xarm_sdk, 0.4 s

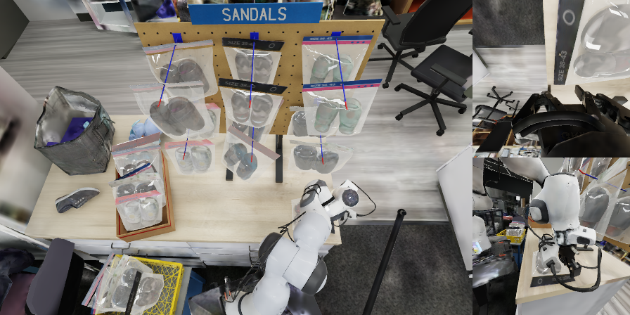R 371 -558 64, 33 -16 -93, 39 92 -2, 62. Camera 10 -1 1447, 48 -12 -87, -35 -94 -6
arm.set_servo_cartesian([370.6, -557.9, 64.1, -178.6, 21.5, 157.7])
arm.set_gripper_position(604)

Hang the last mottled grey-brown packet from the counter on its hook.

arm.set_servo_cartesian([380.3, -561.2, 39.8, -179.2, 13.5, 156.8])
arm.set_gripper_position(608)
